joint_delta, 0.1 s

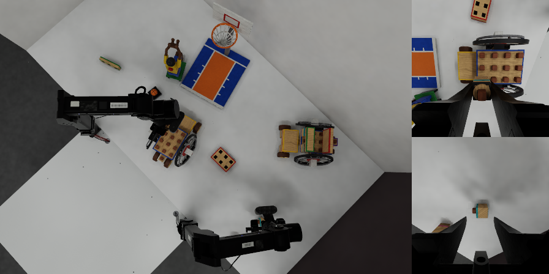R joints -42 100 81 -69 -1 -89, 250 -516 67, 0 -1 -100, 74 -67 0, 59. L joints -43 99 95 -73 7 31, 256 38 159, 5 -25 -97, -96 -27 2, 31. Camera 244 -179 1233, 8 7 -99, 71 -70 0

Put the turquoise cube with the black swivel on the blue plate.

R500500500500500500499 L499498485517501504469
